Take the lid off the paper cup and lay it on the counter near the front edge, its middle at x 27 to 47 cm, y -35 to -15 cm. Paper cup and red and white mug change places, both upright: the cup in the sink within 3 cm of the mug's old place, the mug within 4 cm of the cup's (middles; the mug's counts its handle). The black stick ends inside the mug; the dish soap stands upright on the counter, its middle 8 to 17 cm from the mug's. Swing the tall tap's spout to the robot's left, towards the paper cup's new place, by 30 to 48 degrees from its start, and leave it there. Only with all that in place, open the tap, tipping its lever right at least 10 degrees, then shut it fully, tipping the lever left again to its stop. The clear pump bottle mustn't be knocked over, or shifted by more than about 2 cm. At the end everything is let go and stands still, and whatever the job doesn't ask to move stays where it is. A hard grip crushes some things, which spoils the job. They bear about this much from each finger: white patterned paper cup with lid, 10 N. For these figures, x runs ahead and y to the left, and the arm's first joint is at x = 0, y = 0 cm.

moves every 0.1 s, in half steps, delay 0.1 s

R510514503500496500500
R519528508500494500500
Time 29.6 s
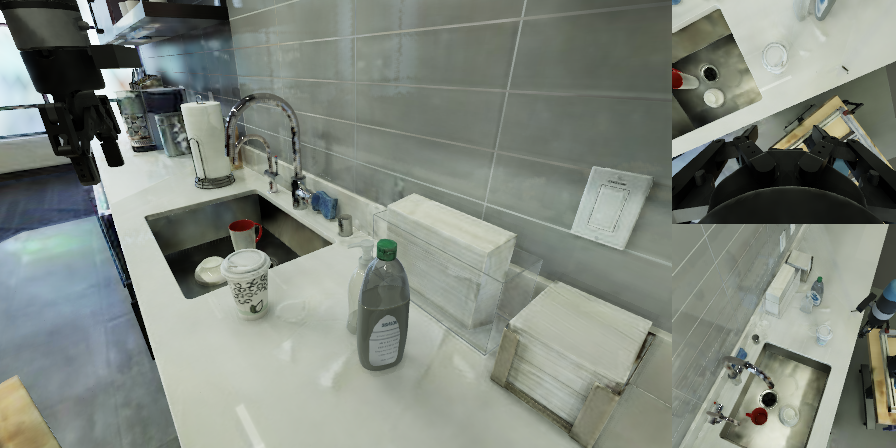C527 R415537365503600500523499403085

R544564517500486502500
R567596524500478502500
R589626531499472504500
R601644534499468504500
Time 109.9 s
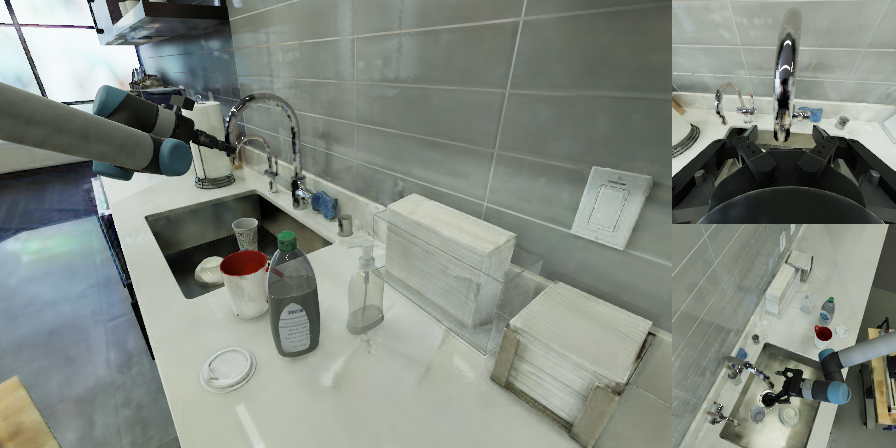C527 R423554481564550559568500426085

R506506503
R506508501
R506508501
R504508501
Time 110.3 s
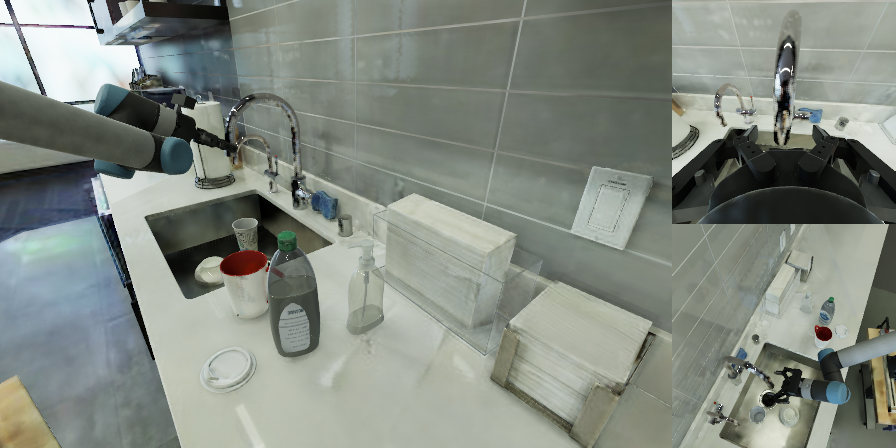C527 R423554481564550558567500426085

R502504500
hold
hold
hold
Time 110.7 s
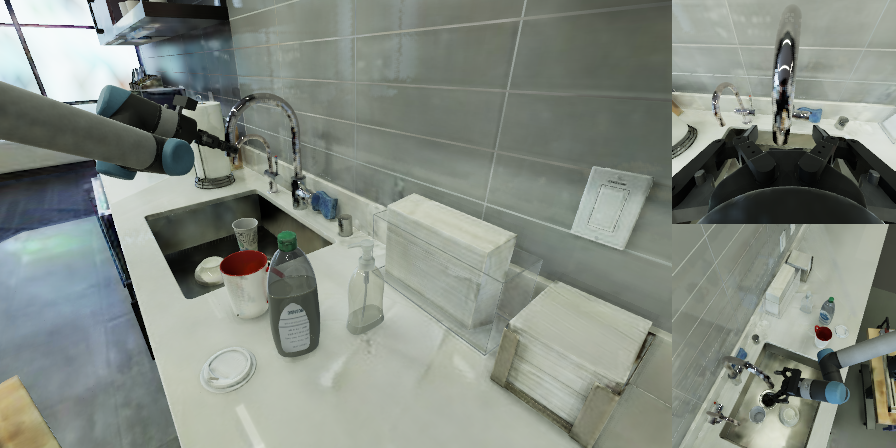C527 R424554481564550558567500426085

hold
R490500513500504500460
R479500527500510500460
R463500555500520500460
R450500581500528500490
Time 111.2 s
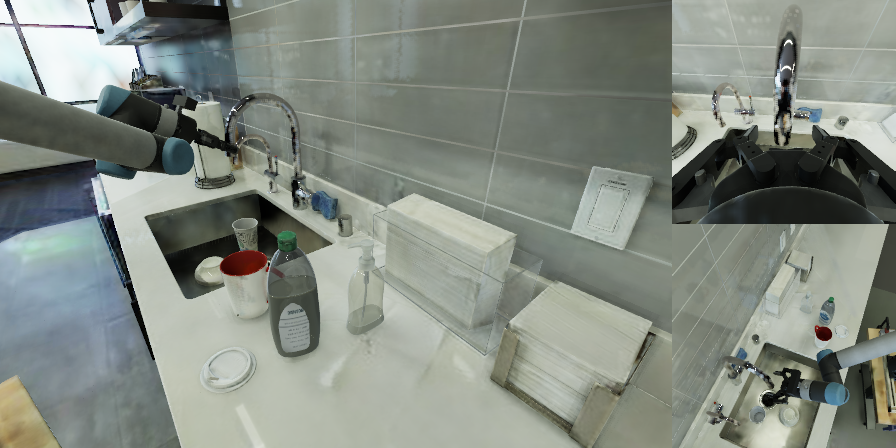C527 R423555482565550557566500425077

R444500602500536500474
R444498616500540500489
R449498623500542500500
R454498629500542500500
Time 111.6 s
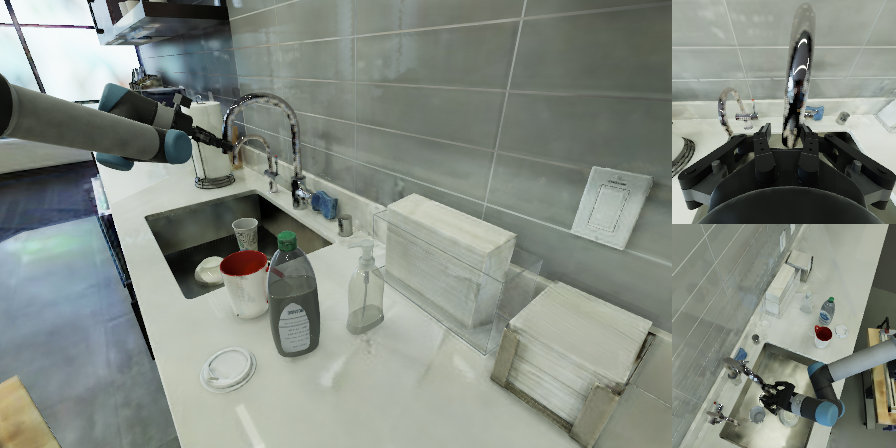C527 R418555493572551547555500416045

R464500631500542500500
R472500632500542500500
R482500611500536498500
R487500590500528498500
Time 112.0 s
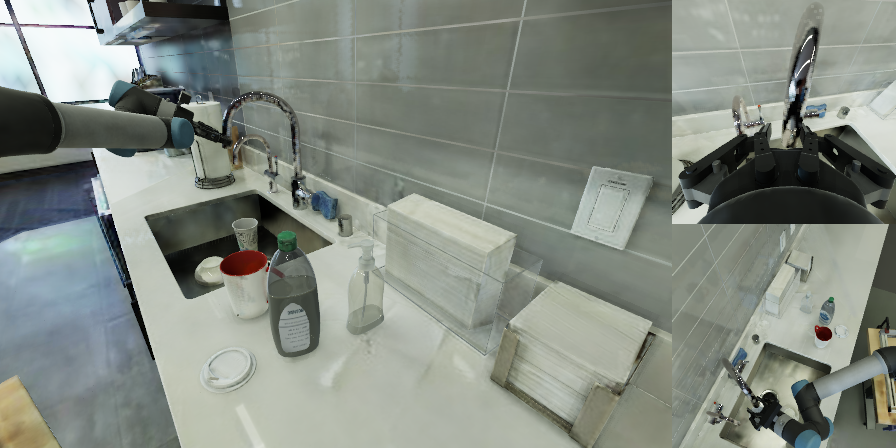C527 R414554509579551533539500408044

R491502560500518498500
R493502537500510500500
R493502521
R493502511
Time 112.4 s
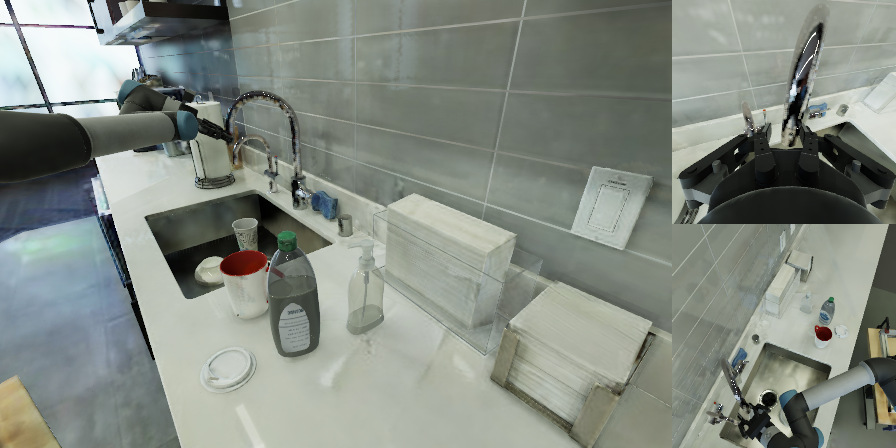C527 R414554517583550526530500405044

R493502507
R495502505
R494502503
R496502500
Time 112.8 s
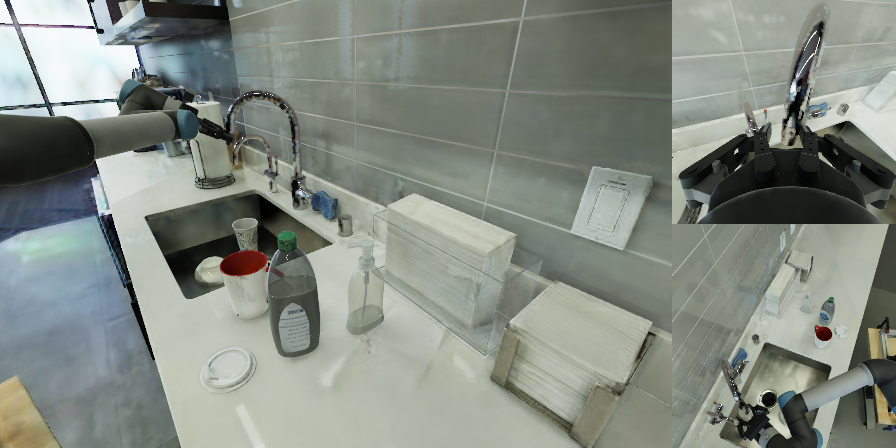C527 R413554518583551525529500404044

hold
hold
hold
hold
hold
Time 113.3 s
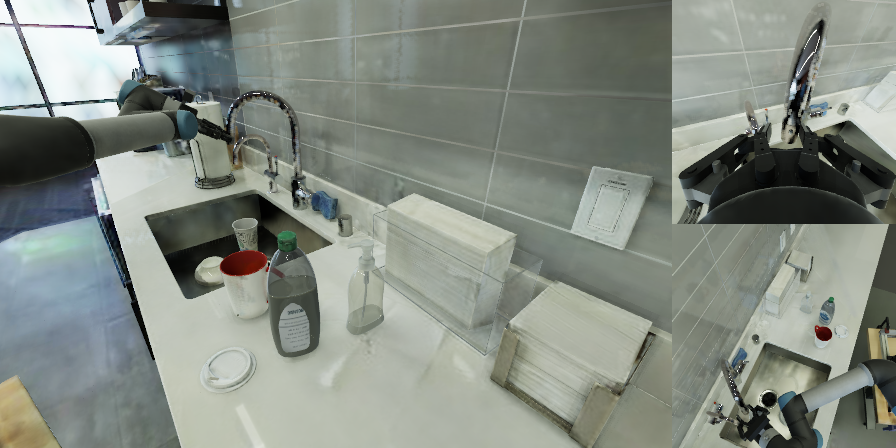C527 R413555519582551525529500404044

hold
hold
R502496500
R502494500
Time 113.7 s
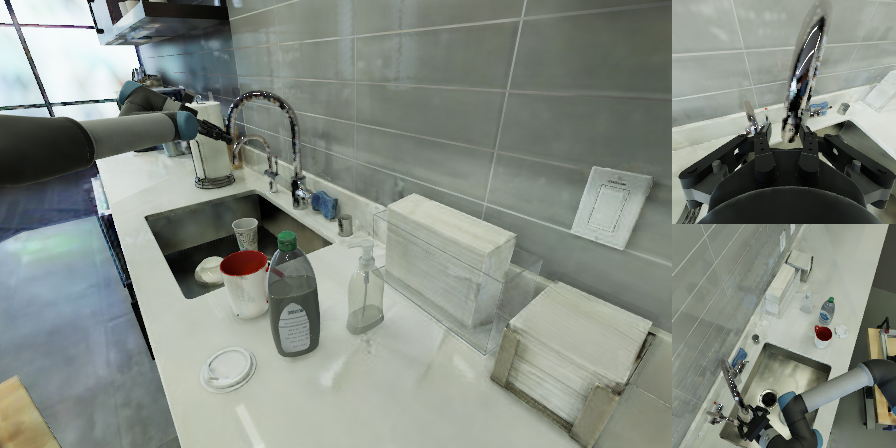C527 R413555519582551525530500404044

R502494500
R487494490
R471496479
R438500453502498498500
R409506433502494498500
R439524401501484496500
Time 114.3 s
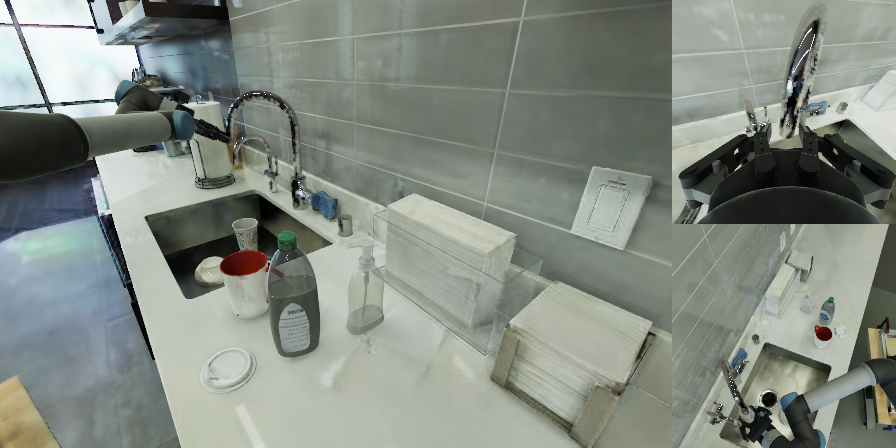C527 R410555516582551526530500405044

R476538374503474494500
R536554369503468494500
R585564371503466492500
R625568388503468492500
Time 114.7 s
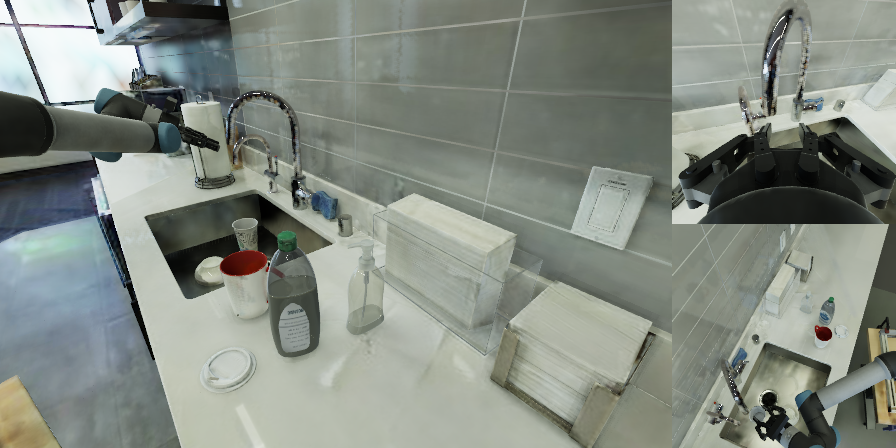C527 R405558506581549532536500407044

R651570403503472492500
R667568421503476494500
R677568434503478494500
R683568445503480494500
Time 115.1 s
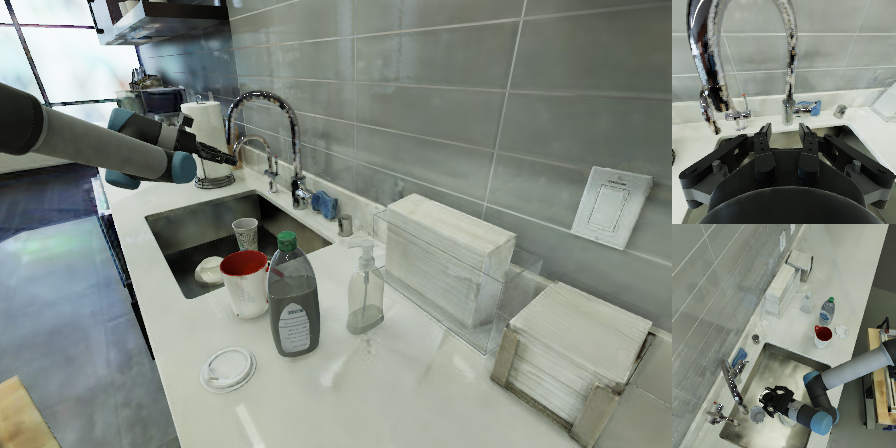C527 R422567492577546544549500413044

R687566450503482496500
R678564458503484496500
R671564463501484496500
R637556471500488496500
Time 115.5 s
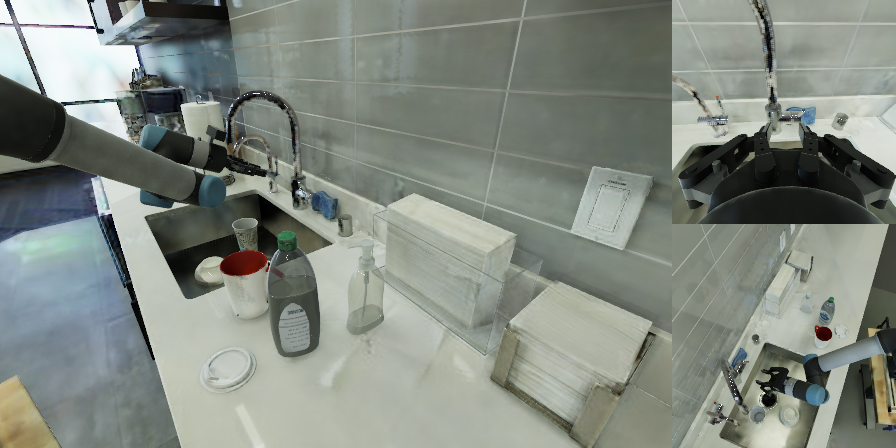C527 R444573486574543551556501417044

R608548478500490498500
R571536485
R543528493
R524520495
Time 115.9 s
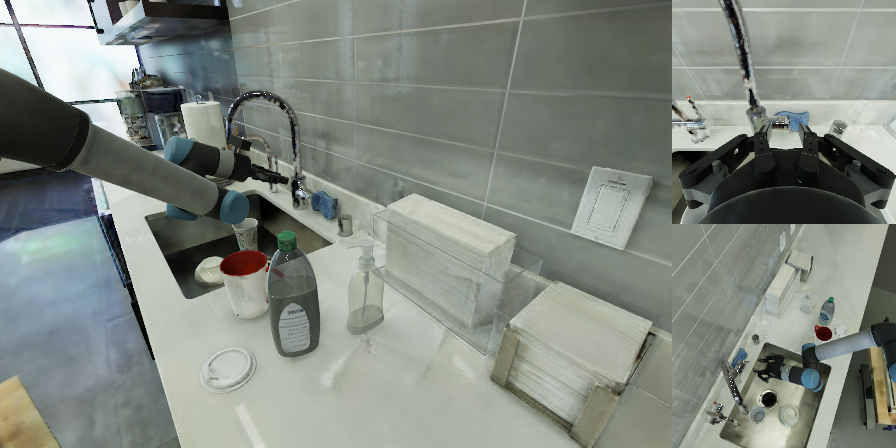C527 R458578483573542554560500420044

R512518499
R506516499
R504514500
R502512500
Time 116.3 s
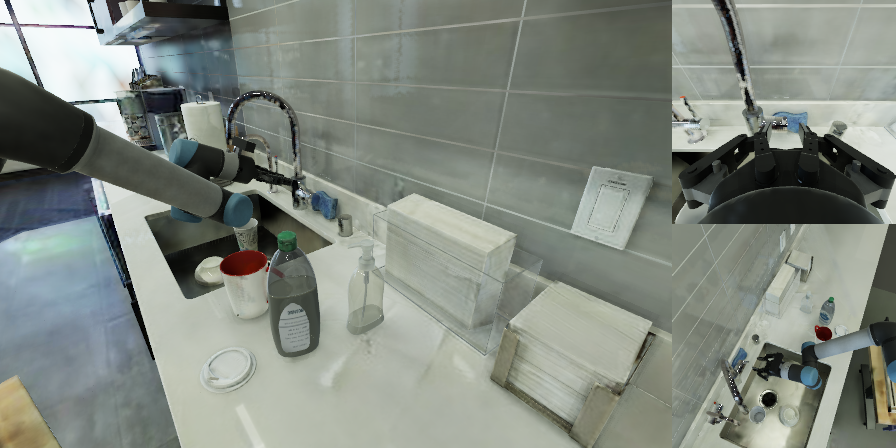C527 R460579483572542555560500420044

R502510500
R500506500
hold
hold
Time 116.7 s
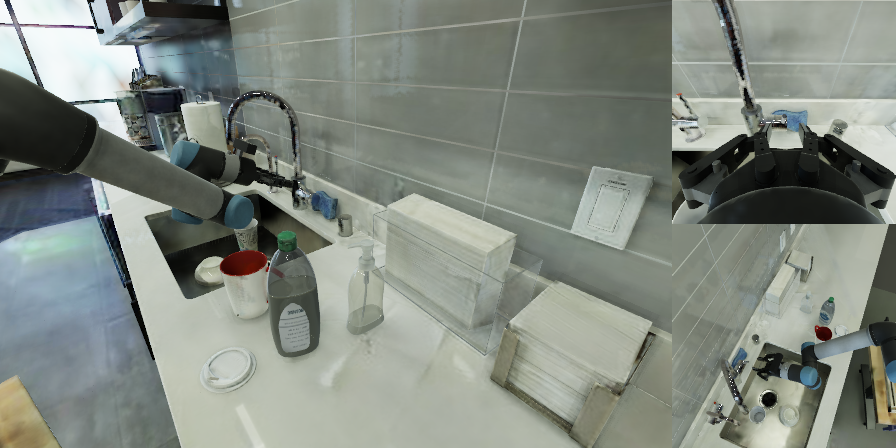C527 R460580483572543555560500420044

hold
hold
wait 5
R507498507500500500478
R516498514500500500478
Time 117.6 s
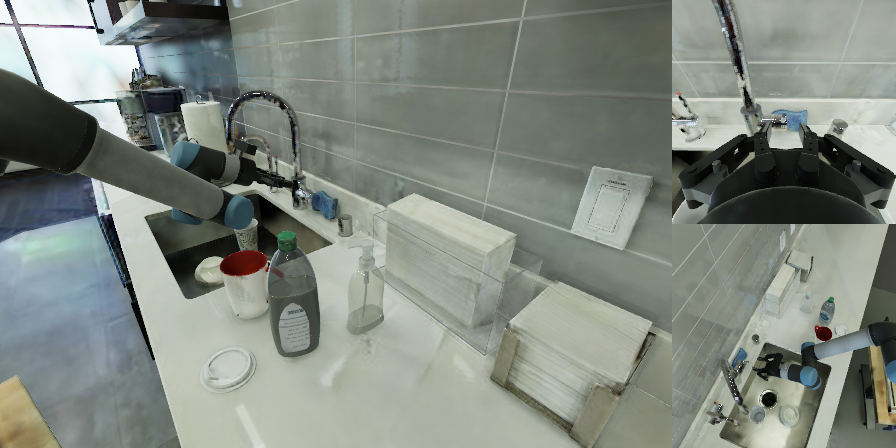C527 R460580483572543554560500420044

R532502526500500500478
R545508537
R552516542500500500493
R554520544
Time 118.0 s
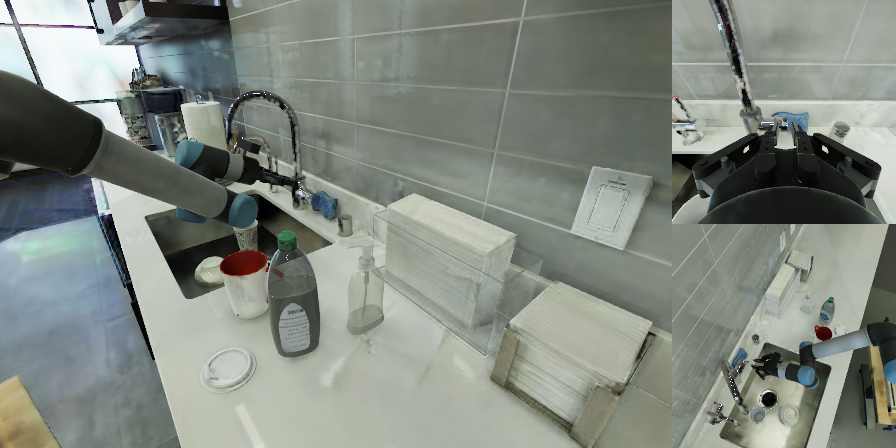C527 R463580485572543554560500420022

R549520536
R542520531
R529516521
R520512514
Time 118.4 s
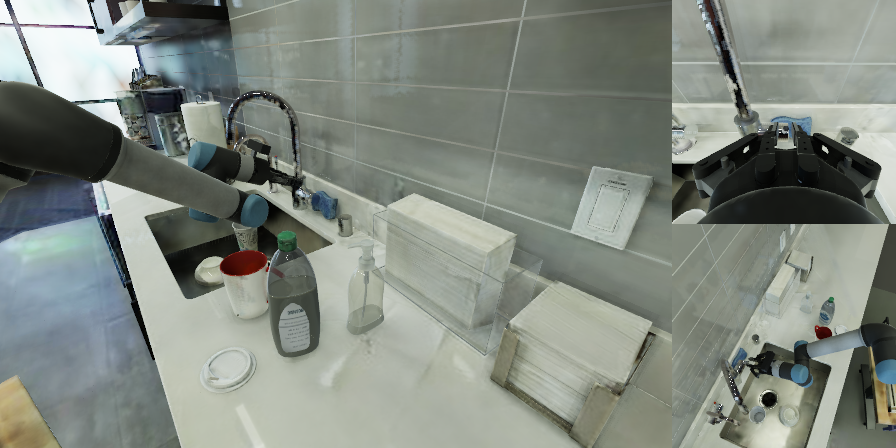C527 R468582489572542554560500420022

R513508508
R509504505
R506504503
R504502501
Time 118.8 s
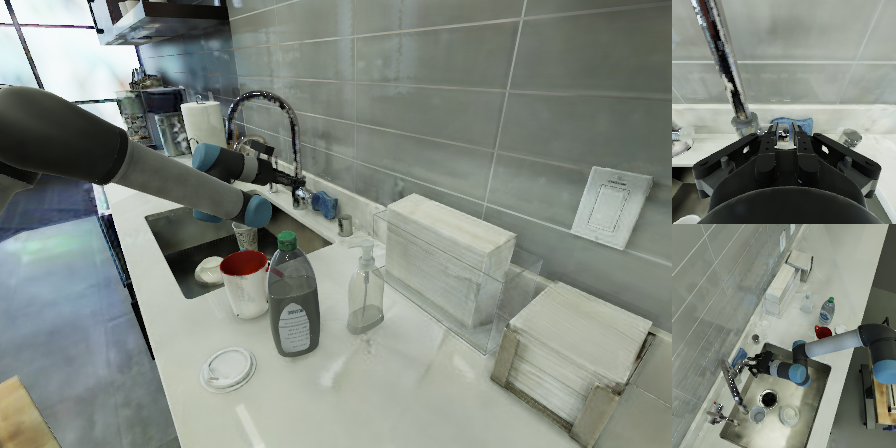C527 R470583491572542554560500420022

R504502501
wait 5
R505502493
R513506488
R520510483
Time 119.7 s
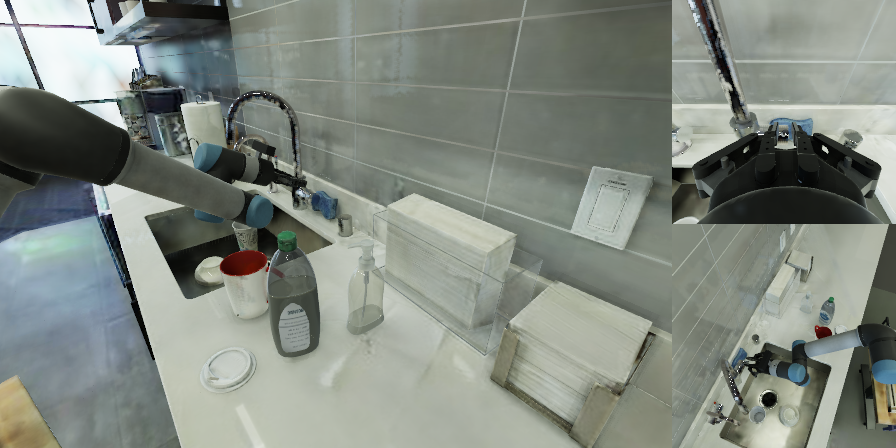C527 R471584491572543554560500420022

R526514479
R528516478
R528518478
R520514483
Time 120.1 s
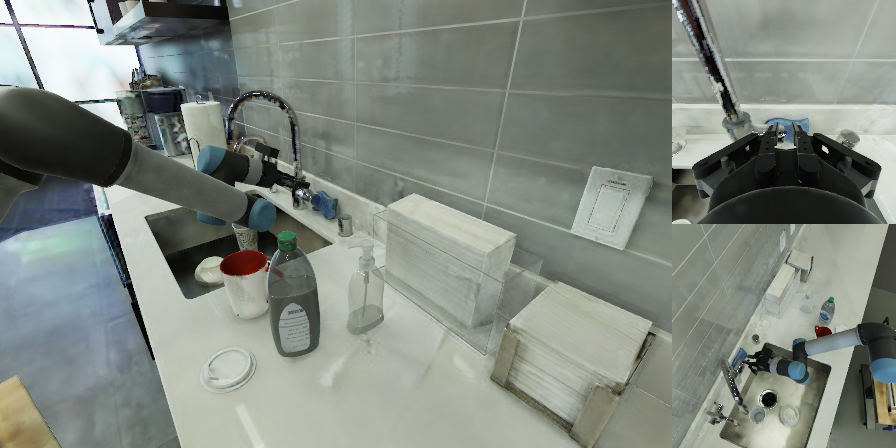C527 R473585489572543555560500420022

R513512488
R507508491
R503506494
R501504496
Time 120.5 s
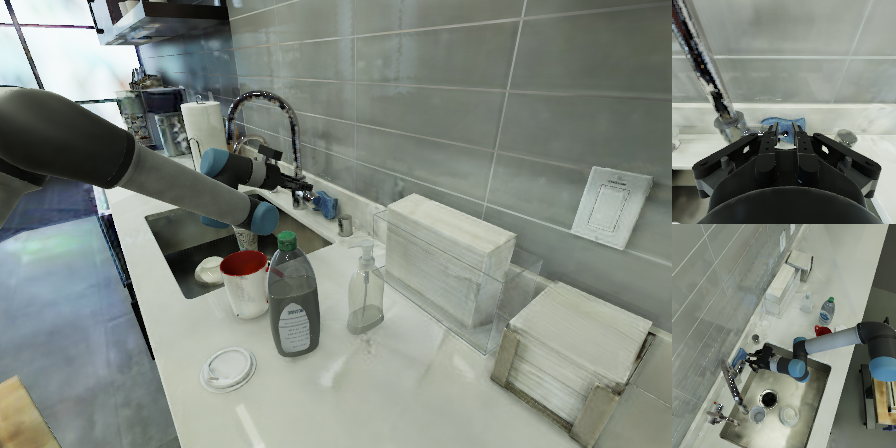C527 R475586488572542555560500420022

R501504496
R500504498
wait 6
R493498507
R486496514
R478492521
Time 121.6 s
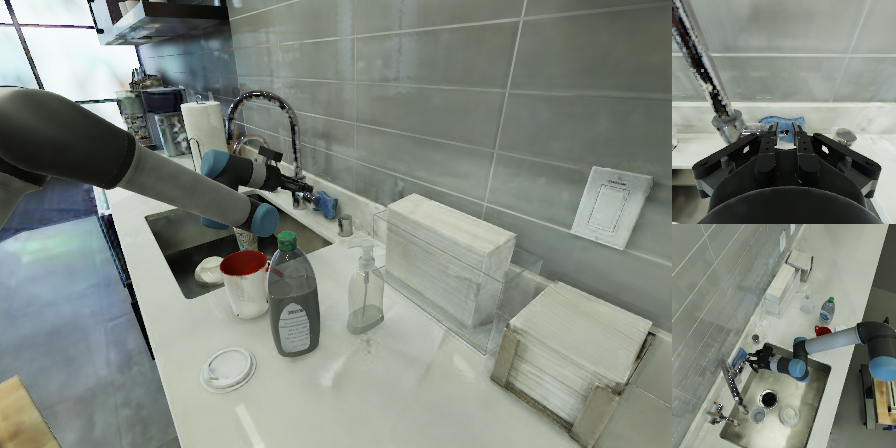C527 R475587487572543554560500420022

R471486526
R467482528
R465482529
R469484526
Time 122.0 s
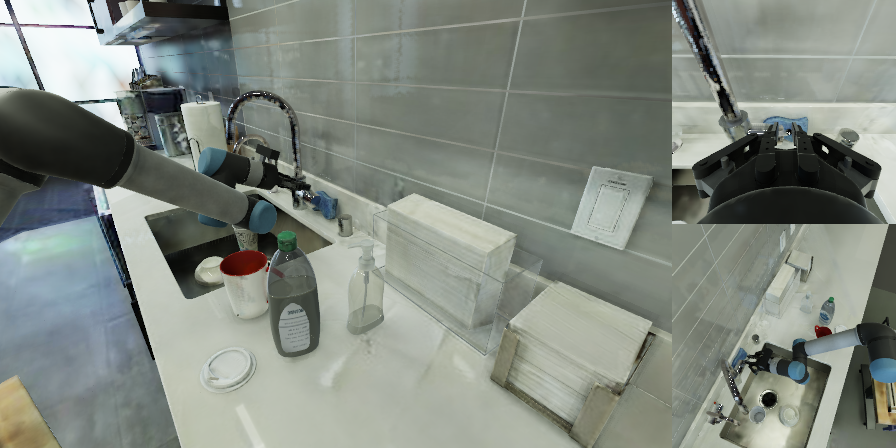C527 R473586489573543554560500420022

R473486524
R480490519
R486492514
R489494509
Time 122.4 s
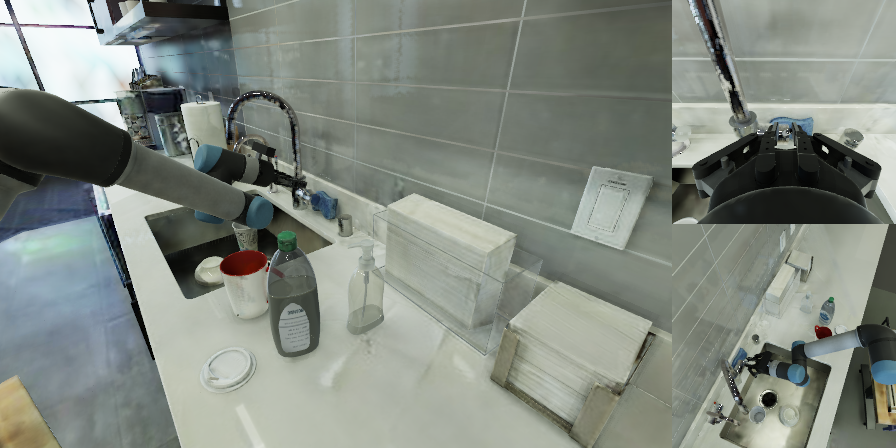C527 R470584491573543554560500420022

R493496507
R495496507
R495496507
R497496504
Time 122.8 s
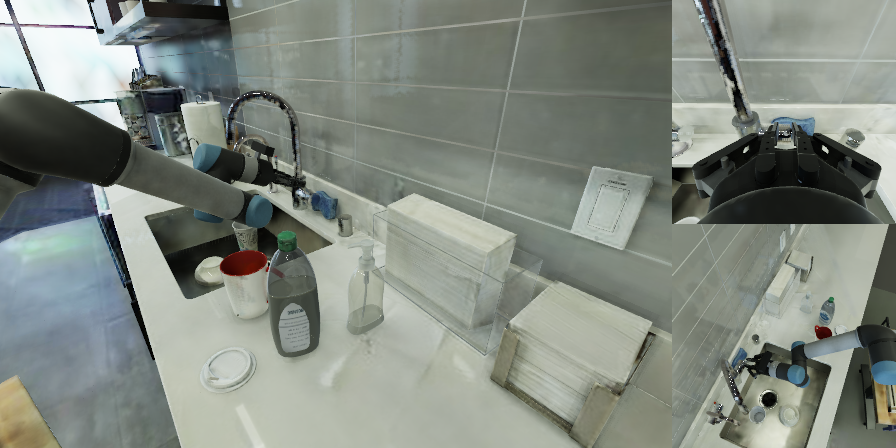C527 R470584492572543554560500420022

R498498502
R496498502
R496498502
R496498502
R496498502
R496498502
R496498502
R496498502
R496498502
R493494493500500500538
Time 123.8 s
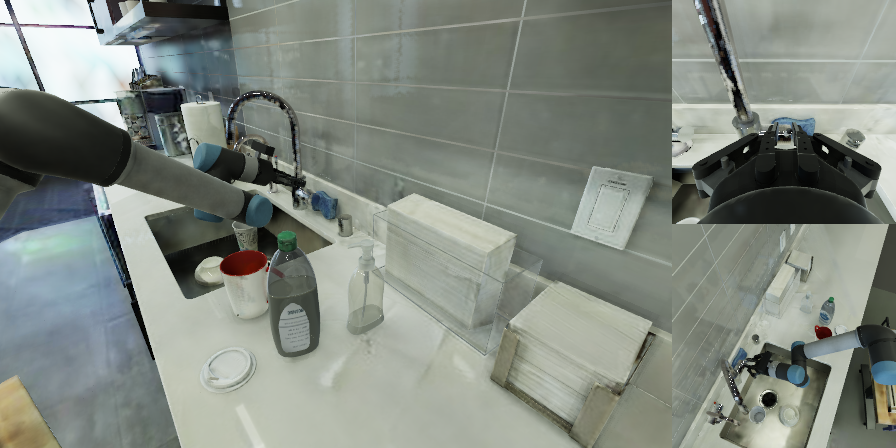C527 R470584492572543554560500420022

R490490483500500500538
R468480466500500500538
R449470448502500498538
R434462438502500498523
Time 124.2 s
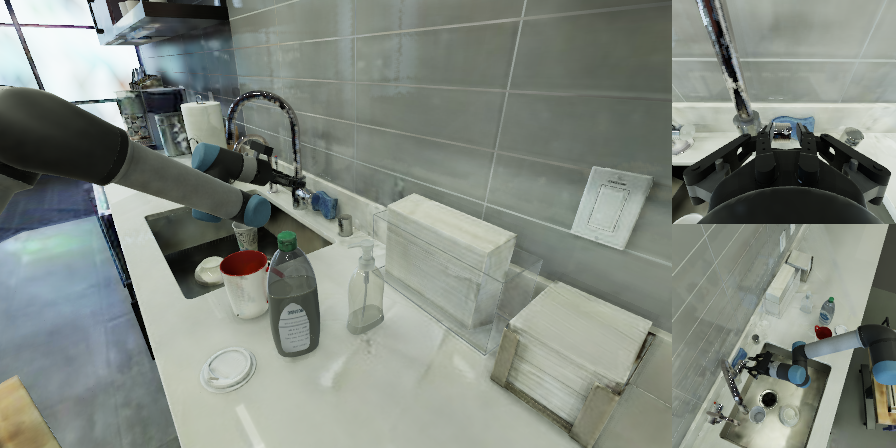C527 R468584491572543554560500420044

R427460433502500498509
R436464441
R448470452
R466478466
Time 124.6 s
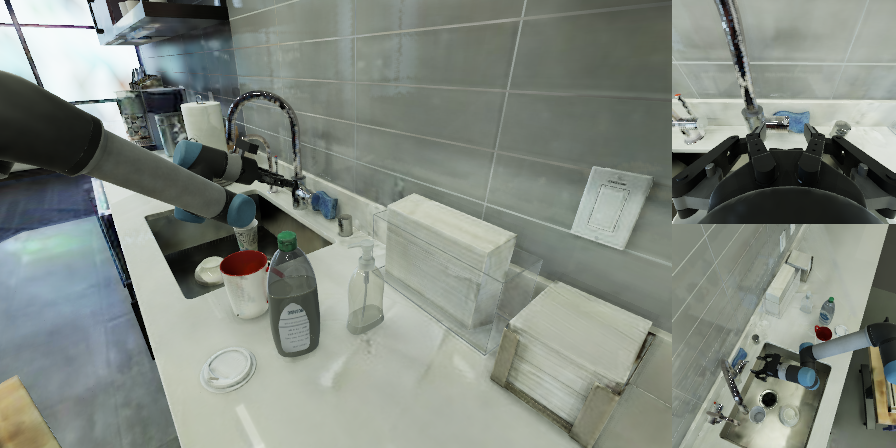C527 R460580484572543554560500420060

R479484476
R490488485
R497490488
R499490492
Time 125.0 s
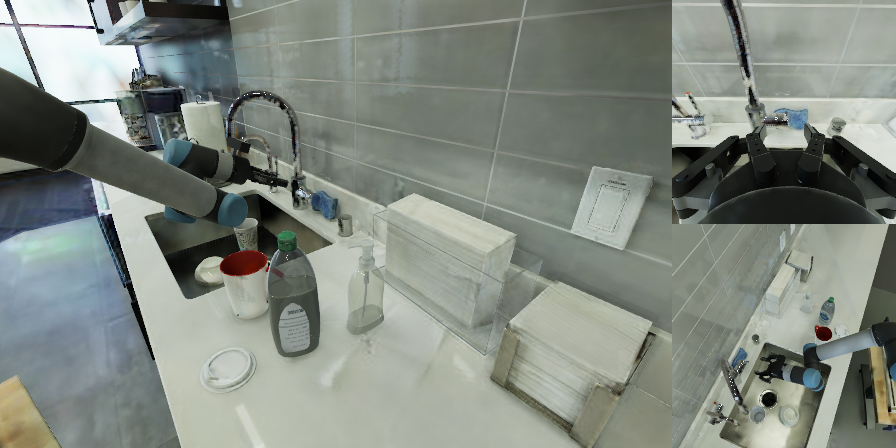C527 R456579482572543554560500420060

R501490492
R501492494
R501494496
R502496498
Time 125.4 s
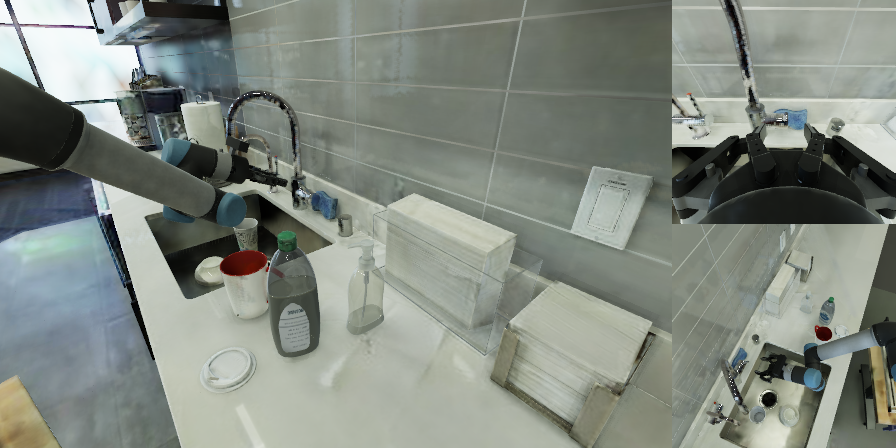C527 R456578481572542554560500420060

hold
hold
hold
hold
